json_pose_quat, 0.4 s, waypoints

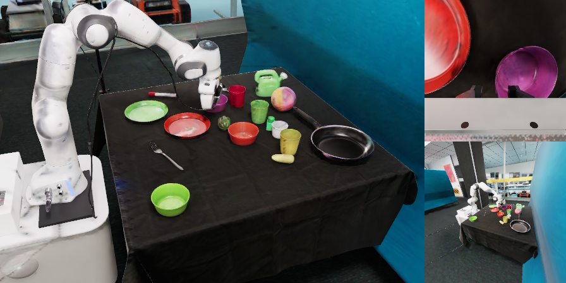R 620 119 74, 11 20 -97, 49 84 23, 37. Camera 168 -1248 850, 26 78 -57, 95 -32 -1
{"arm": {"position": [0.620, 0.119, 0.074], "rotation": [0.029, 0.258, 0.959, 0.113], "gripper": 0.037}}

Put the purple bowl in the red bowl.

{"arm": {"position": [0.622, 0.124, 0.054], "rotation": [0.029, 0.257, 0.959, 0.113], "gripper": 0.036}}
